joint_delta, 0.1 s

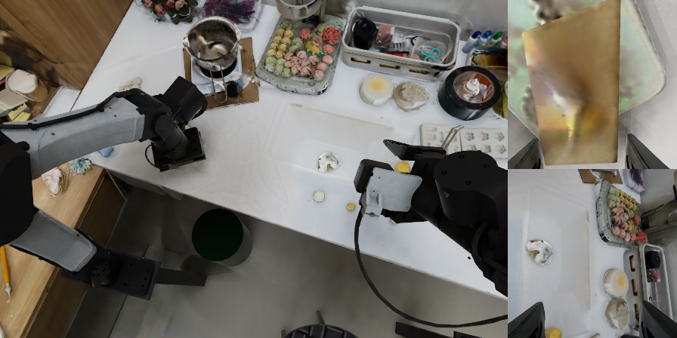R joints 52 75 56 -17 8 -50, 263 -102 209, 60 54 -59, 74 -10 67, 62. L joints -22 100 58 -46 -2 -50, 272 294 20, 3 3 -100, 46 -89 -1, 54. Camera 47 -5 742, 30 19 -94, 22 -97 -12

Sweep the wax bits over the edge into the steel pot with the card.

R500500500500500500499 L501488494497504496483
